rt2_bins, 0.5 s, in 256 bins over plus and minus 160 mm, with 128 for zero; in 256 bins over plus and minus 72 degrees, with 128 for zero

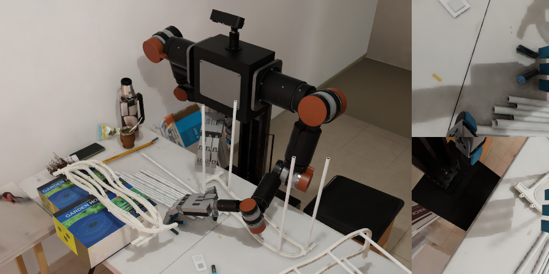R 43 -25 101, -23 -8 -97, -97 8 22, 142, tips -102 -34 149, -166 -203 125, -134 -219 125, -105 -236 124. L 429 197 41, -5 21 -98, 74 -65 -18, 141, tips -104 37 147, -154 200 130, -125 218 128, -94 234 127. Camera 1417 1106 1380, -62 -55 -56, -67 75 0

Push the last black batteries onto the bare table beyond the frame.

0 128 128 128 128 128 128 0 128 128 128 128 128 128 128 128 128 128 128 128 110 130 128 127 128 146 5 128 128 128 128 128 128 128 128 128 128 128 128
